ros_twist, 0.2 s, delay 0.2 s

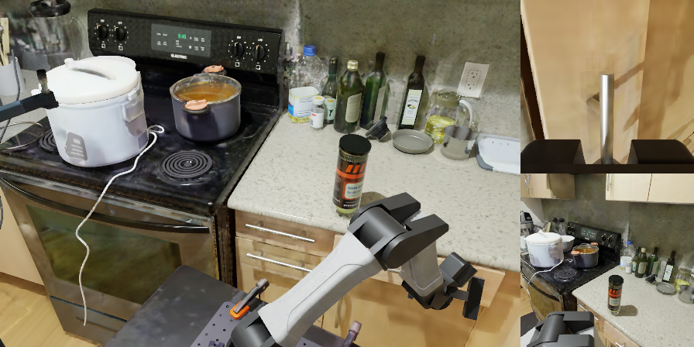R 497 -181 370, 80 12 -59, -58 -10 -81, 9. Camera -316 -201 1189, 71 40 -58, 49 -87 0

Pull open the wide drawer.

twist: {linear: {x: -0.118, y: -0.021, z: 0.003}, angular: {x: -0.08, y: 0.30, z: -0.02}}
gripper: {position: 0.000}
